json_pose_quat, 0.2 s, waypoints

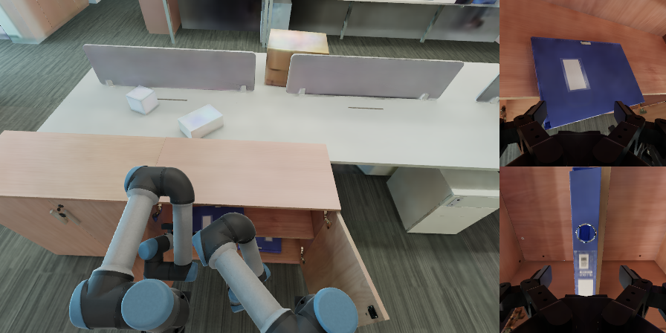R 357 106 426, 95 32 0, 0 0 -100, 85. L 389 287 571, 57 -40 -72, -15 -91 39, 85. Camera -102 -4 1757, 63 0 -78, 3 -100 3
{"right": {"position": [0.357, 0.106, 0.426], "rotation": [0.574, -0.573, 0.414, -0.413], "gripper": 0.085}, "left": {"position": [0.389, 0.287, 0.571], "rotation": [0.212, 0.926, -0.008, 0.311], "gripper": 0.085}}

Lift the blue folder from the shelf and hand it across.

{"right": {"position": [0.368, 0.110, 0.426], "gripper": 0.070}}
